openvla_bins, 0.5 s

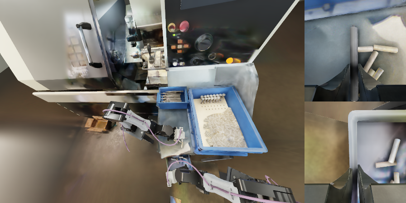R 191 483 692, -38 42 82, -16 -91 39, 7. L 191 260 730, 89 32 32, -16 89 -43, 13. Camera 805, -22 -49 -84

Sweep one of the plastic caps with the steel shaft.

128 128 128 128 128 128 0 125 146 116 129 129 128 0
